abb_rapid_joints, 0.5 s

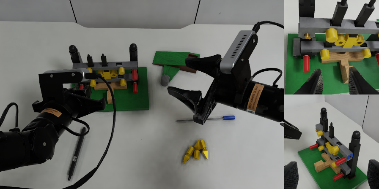R joints 6 83 -31 -73 -53 39, 298 -96 235, 48 83 -28, 87 -50 1, 69. L joints -43 89 -25 -49 -32 10, 313 133 141, 79 -19 -58, -7 -97 22, 25. Camera 11 -14 700, 47 0 -89, 1 -100 0
T_ROB_R: MoveAbsJ [6.5,83.2,-30.7,-72.7,-53.1,38.6], vmax, fine, tool0;
T_ROB_R: g_MoveTo 69.4;
T_ROB_L: MoveAbsJ [-42.9,89.3,-25.3,-49.3,-31.9,9.8], vmax, fine, tool0;
T_ROB_L: g_MoveTo 25.2;

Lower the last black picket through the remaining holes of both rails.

T_ROB_R: g_MoveTo 70.2;
T_ROB_L: MoveAbsJ [-27.8,85.6,-36.8,-12.2,25.2,-15.8], vmax, fine, tool0;
T_ROB_L: g_MoveTo 25.9;
